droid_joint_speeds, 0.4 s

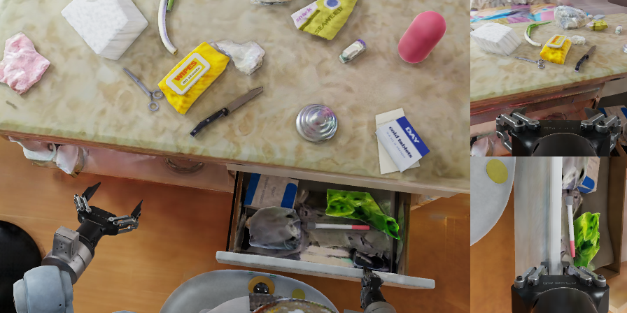R joints -110 56 22 118 -63 -21 -24, 207 -271 211, 54 0 -84, 84 1 54, 21. L joints 108 -78 -73 -135 -15 33 42, 298 343 456, 78 -19 -59, -26 -97 -2, 104. Camera 114 61 1529, 27 3 -96, 13 -99 0

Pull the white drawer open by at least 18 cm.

[-0.05, 0.03, 0.02, 0.00, -0.03, 0.03, 0.04, 0.29, 0.00, 0.00, 0.00, 0.00, 0.00, 0.00, 0.00, 0.00]
